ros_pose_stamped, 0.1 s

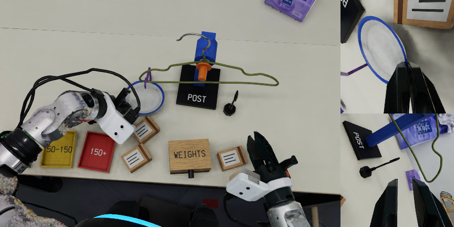R 286 -123 131, 86 49 -14, 33 -33 88, 16. L 313 162 40, 42 -36 -83, -72 43 -55, 2. Camera 82 -9 712, 34 10 -94, 27 -96 0
right_pose: {position: {x: 0.2863, y: -0.1235, z: 0.1305}, orientation: {x: 0.522, y: 0.547, z: 0.626, w: 0.191}}
right_gripper: {position: 0.0161}
left_pose: {position: {x: 0.3127, y: 0.1620, z: 0.0403}, orientation: {x: -0.459, y: 0.841, z: -0.270, w: 0.100}}
left_gripper: {position: 0.0022}

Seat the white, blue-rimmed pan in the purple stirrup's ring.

right_pose: {position: {x: 0.2865, y: -0.1237, z: 0.1304}, orientation: {x: 0.523, y: 0.547, z: 0.626, w: 0.191}}
right_gripper: {position: 0.0167}
left_pose: {position: {x: 0.3164, y: 0.1576, z: 0.0457}, orientation: {x: -0.452, y: 0.841, z: -0.278, w: 0.104}}
left_gripper: {position: 0.0000}
